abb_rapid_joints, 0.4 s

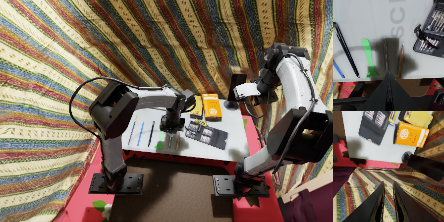R joints -11 80 85 -82 0 -109, 260 -303 223, 20 -5 -98, 97 14 19, 21. L joints -47 101 67 -57 0 -39, 209 27 54, 0 1 -100, -14 -99 -1, 0. Camera -229 43 746, 64 1 -77, 2 -100 0
T_ROB_R: MoveAbsJ [-11.1,80.1,84.6,-82.5,0.5,-109.0], vmax, fine, tool0;
T_ROB_R: g_MoveTo 20.8;
T_ROB_L: MoveAbsJ [-46.8,101.0,67.3,-56.8,-0.3,-38.8], vmax, fine, tool0;
T_ROB_L: g_MoveTo 0.0;

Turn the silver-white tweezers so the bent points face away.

T_ROB_R: g_MoveTo 20.6;
T_ROB_L: MoveAbsJ [-47.9,105.1,67.1,-52.6,0.1,-40.8], vmax, fine, tool0;
